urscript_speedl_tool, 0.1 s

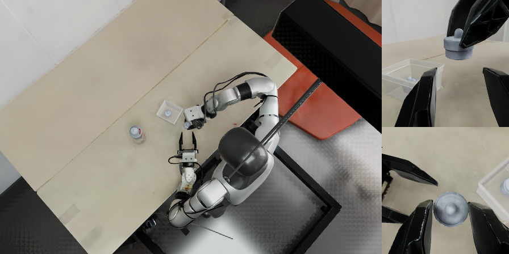R -8 1278 384, -65 72 -26, -37 0 93, 29. L -11 1310 350, -4 -18 98, 100 2 4, 39. Camera 1392, 0 96 28, 100 0 0

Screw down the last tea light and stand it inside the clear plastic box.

speedl(in_tool([-0.015, -0.008, 0.014, 0.00, 0.00, 0.00]), a=5) # right
rq_move(255) # right
speedl(in_tool([0.040, -0.077, -0.091, -0.19, -0.10, -0.02]), a=5) # left
rq_move(137) # left
